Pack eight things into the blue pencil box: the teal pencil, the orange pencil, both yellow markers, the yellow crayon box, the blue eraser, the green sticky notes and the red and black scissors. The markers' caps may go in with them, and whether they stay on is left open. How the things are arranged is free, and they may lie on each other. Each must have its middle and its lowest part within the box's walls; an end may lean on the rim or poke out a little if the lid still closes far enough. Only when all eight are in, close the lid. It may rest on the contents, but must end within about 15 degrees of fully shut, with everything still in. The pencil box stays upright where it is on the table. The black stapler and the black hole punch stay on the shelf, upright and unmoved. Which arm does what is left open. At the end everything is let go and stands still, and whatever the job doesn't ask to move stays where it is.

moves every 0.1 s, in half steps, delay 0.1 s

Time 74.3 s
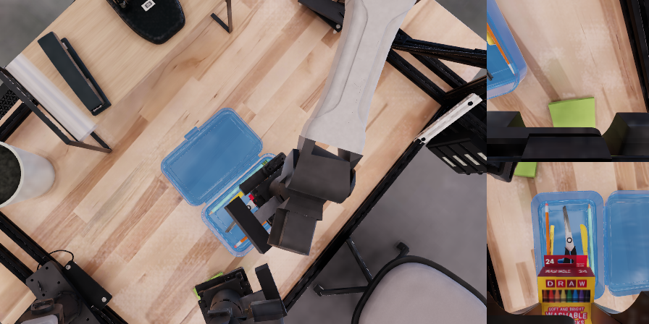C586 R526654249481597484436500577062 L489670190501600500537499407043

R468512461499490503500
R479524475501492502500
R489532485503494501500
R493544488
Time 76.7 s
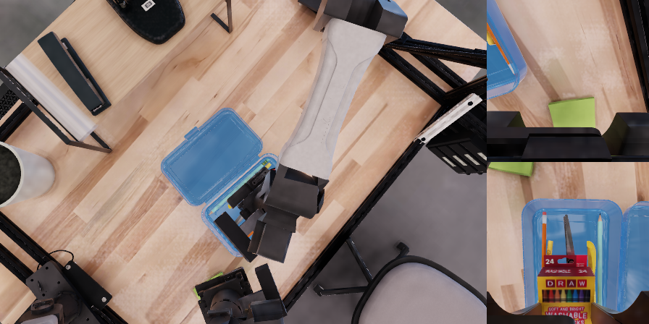C586 R521667244481597484433500574062 L489670190501600500537499407043

R501498497499498498512 L500500500500500500531
R501498497499498498512 L500500500500500500531
R501498497500500500507 L500498500500500500518
hold
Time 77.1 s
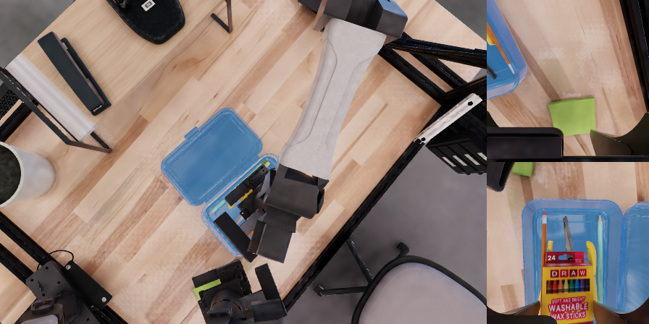C586 R521667244481597484433500574075 L489670190501600500537499407075

hold
hold
R498496497
R499466498
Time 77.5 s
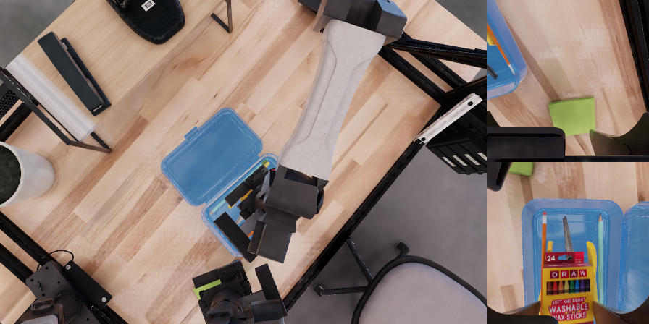C586 R521667243481597483433500574074 L489670190501600500537499407074

R500438500
R500444496
R501440497492498502500
R505440513
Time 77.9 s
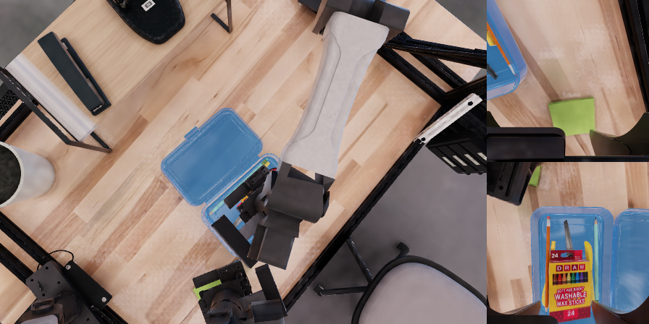C586 R521660243481597483433500574074 L489670190501600500537499407074

R511428535498496504500 L503506501492488498500
R514410540488494507500 L506512499483476494500
R521410562485492511500 L505522497480470493500
R527420575484490512500 L500530496478468494500
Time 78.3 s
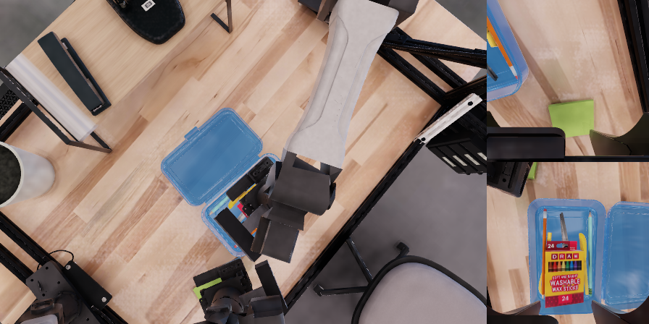C586 R523653249481597483432500573074 L492670191506600496543494410074

R520446560491492508500 L484530488482478501500
R520470567493490508500 L478532485487486505500
R522488575494490510500 L481538488491492505500
R522490570498490508500 L482534489494494506500
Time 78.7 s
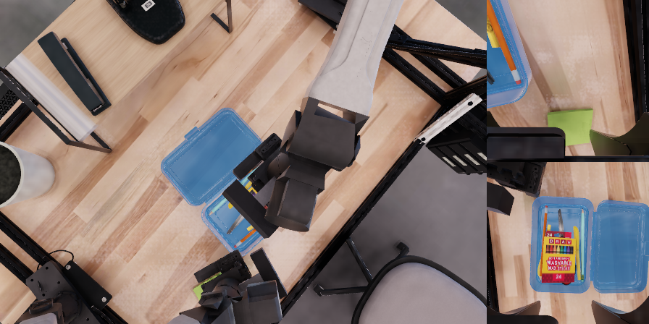C586 R526650259479595477429502571074 L493672191510599491549487414074

R523480568494490510500 L476530491494494510500
R525478571489490513500 L474528492494494510500
R522482566494492510500 L474526492494496510500
R521482569493490511500 L474526492494496510500
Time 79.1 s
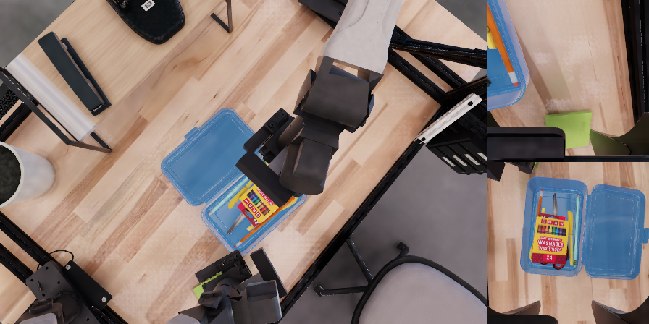C586 R530649269478594474426502568074 L494673191511599491549487414074

R521488573491490512500 L475526493496496509500
R521492569495492512500 L481522495496496509500
R521490569494492513500 L491516492497496506500
R521494573491490512500 L500510488
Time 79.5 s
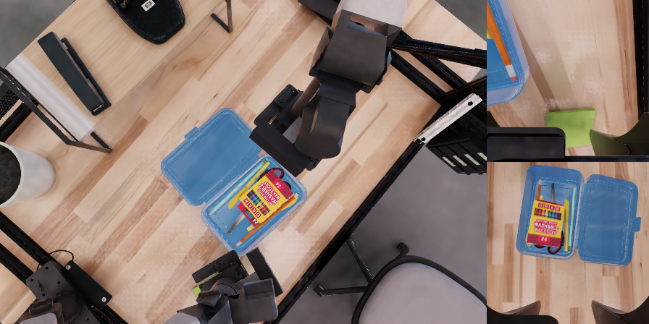C586 R533648277476592468424503565074 L491675189508599489551487415074

R518498568496492509500 L501506490
R518498568493492511500 L505504488
R521502573491490512500 L506504487
R521504569497492511500 L507502489
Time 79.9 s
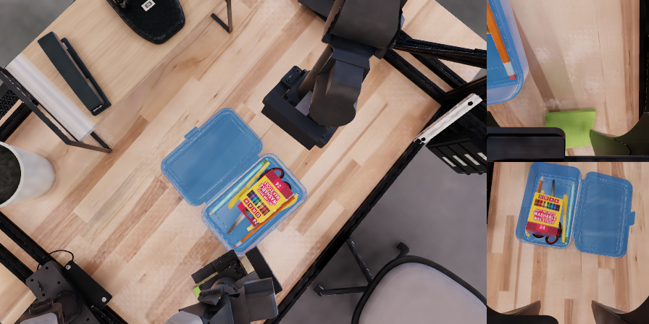C586 R536648288475590464421503562074 L491675189507599489553487416074

R517502562494492510500 L508502486
R515506558494492510500 L509500488
R517510566496492509500 L512500489
R511506544496494509500 L511500491
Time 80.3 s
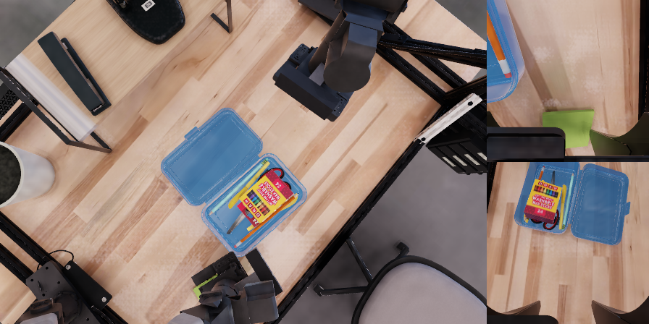C586 R539648296474588460419502559074 L491676188507599489554487417074

R508508539496496509500 L511500491
R507510537498496508500 L512498493
R508510542498496508500 L512498493
R506510535497496506500 L512498493
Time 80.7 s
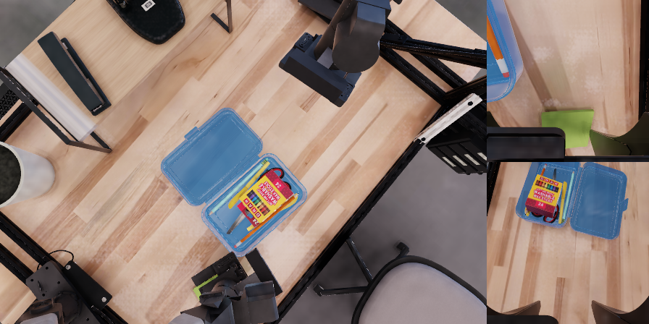C586 R541649300473586457418502557074 L491676188507599489554487417074

R505510534499496505500 L513498490
R506512531499498505500 L512498493
R506512531499498505500 L510498494
R507512533499498505500 L506498499
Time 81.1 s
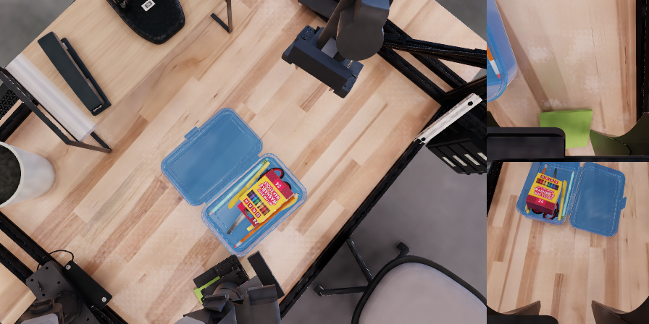C586 R541649303473585456417502556074 L492676187506599489553487416074

R504510528499498505500 L506498499
R504510523501498506500 L504498500
R502512520 L504498500
R502512520 L504498500
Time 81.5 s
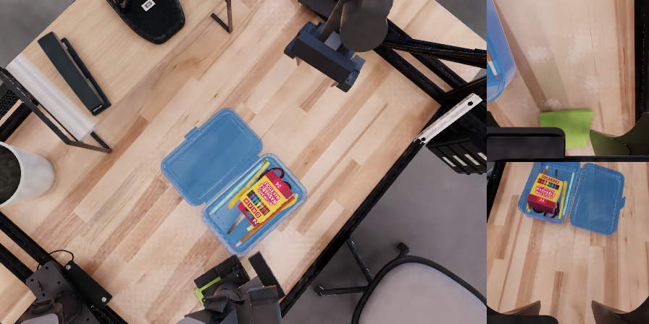C586 R542649304472584454417503555074 L492676186507599489553487416074

R500514521
R500512521
R499510514
R500504507
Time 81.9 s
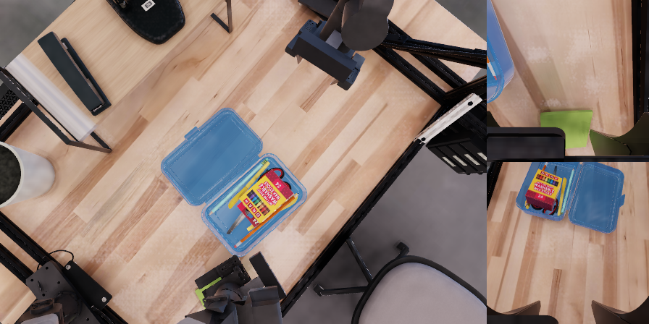C586 R542650306471585455417501555074 L493676186507599489553487416074

R500502504
hold
hold
hold
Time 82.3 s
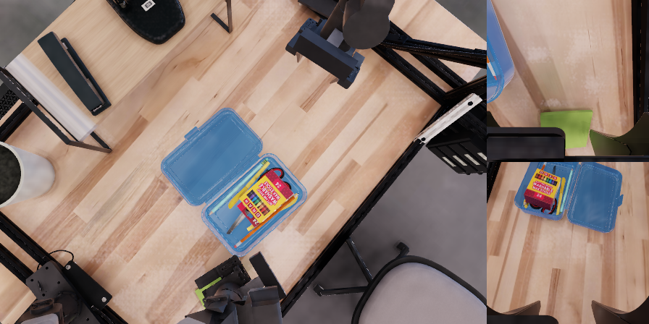C586 R542650306470584455417500555074 L493676186507599489553487416074

hold
L500502500
L500504500
L499506498
L495508496
L494508494502500503500
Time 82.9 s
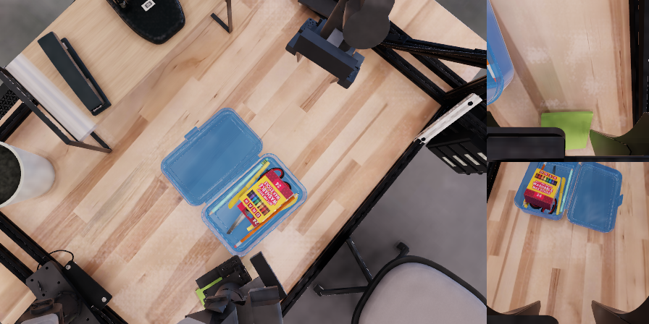C586 R542650307470584455416500555074 L493676186508599489553486416074

L494510494506500506500
L494512494508500507500
L493512492509500508500
L495512491509498508500
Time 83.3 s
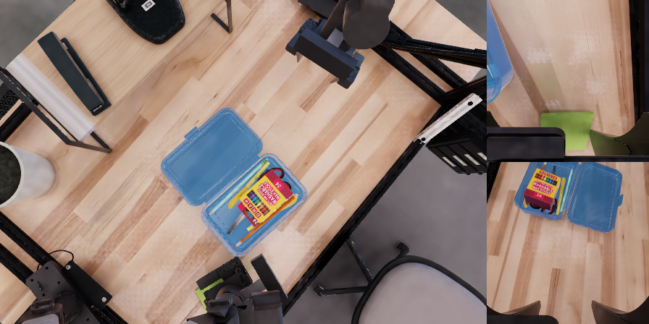C586 R542650307470584455416500555074 L493676186506600493552491415074

L495512491508498509500
L495512491508498509500
L496510493508498509500
L492510498507498508500
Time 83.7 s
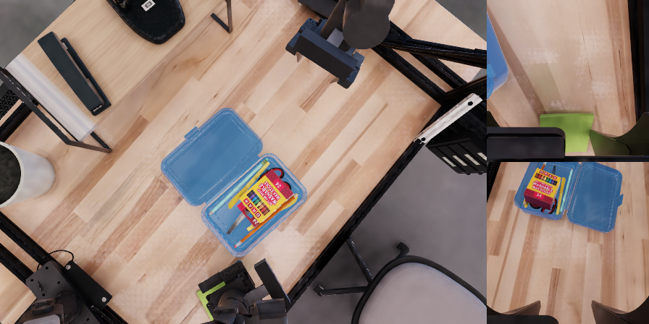C586 R542650307470584455416500555074 L494677185504600496552495414074

L489510501506496506500
L489510504504496507500
L487510505504498507500
L487510505504498507500
